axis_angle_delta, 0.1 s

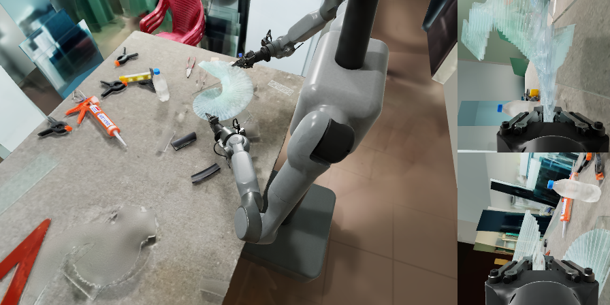R 448 -331 216, 61 79 -3, 15 -15 -98, 18. L 480 -80 116, 75 -61 -26, -28 6 -96, 13. Camera 67 662 1097, 20 -50 -84, -93 -38 0

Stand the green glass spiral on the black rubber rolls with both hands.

right position: 0.7 1.4 2.0; rotation: 0.57 -0.78 -0.24 2.1; gripper: 0.0
left position: 1.0 1.5 2.3; rotation: -0.36 -0.88 0.31 2.9; gripper: 0.0
